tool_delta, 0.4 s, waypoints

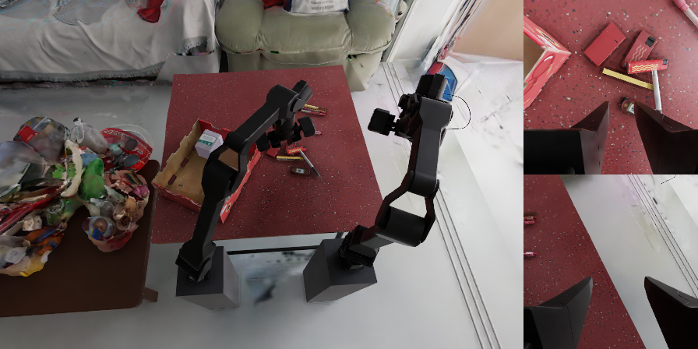R 397 658 509, 20 86 46, 92 -1 -39, 50. L 67 753 538, 6 99 14, 95 -10 29, 24. Camera 879, -1 87 49, 100 1 0

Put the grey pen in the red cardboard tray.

R500500500500500500501 L446585536495503473501
